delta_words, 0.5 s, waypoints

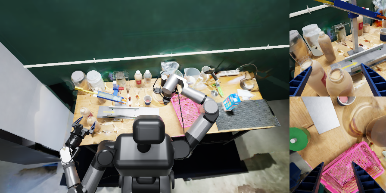R 157 1056 587, -1 99 14, 38 -13 92, 55. L -455 1106 444, 29 21 93, 93 15 -32, 100. Camera 1344, -1 86 51, 100 2 0

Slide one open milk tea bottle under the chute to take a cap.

R right 0 tipaway 0 open 1 L left 6 down 105 near 37 ccw 16 tipright 9 open 1
